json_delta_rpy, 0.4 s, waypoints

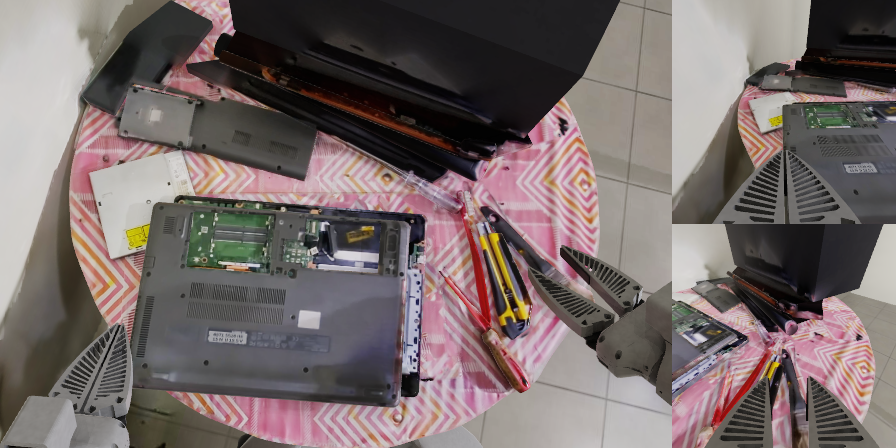R 490 -242 68, 72 34 -61, 43 -90 0, 47. L 451 310 81, 78 -15 -60, -19 -98 -1, 0. Base. Camera 382 107 770, 26 -10 -96, -10 -99 7

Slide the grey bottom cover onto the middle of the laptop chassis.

{"right": {"position": {"x": -6.7, "y": -16.1, "z": -17.9}, "rotation": {"roll": -1.3, "pitch": 3.8, "yaw": 8.6}}, "left": {"position": {"x": -21.5, "y": 34.8, "z": -18.4}, "rotation": {"roll": 0.7, "pitch": 4.2, "yaw": -2.6}}, "base": {"forward": -0.1, "left": 0.2, "turn_left": 0.0}}
